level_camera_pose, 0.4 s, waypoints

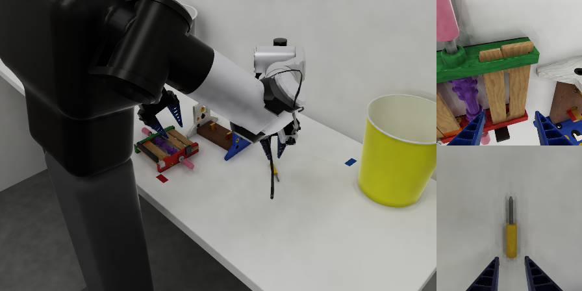R 148 773 929, 4 99 -17, -98 0 -20, 28. L -141 765 1044, 42 90 -9, 71 -26 65, 54. Camera 822, -1 62 78, 100 1 0
R537693482504599483402500480028 L465691511542590491571474565054

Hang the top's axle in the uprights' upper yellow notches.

R537693482504599483402500480026 L467699510541591491572474564055
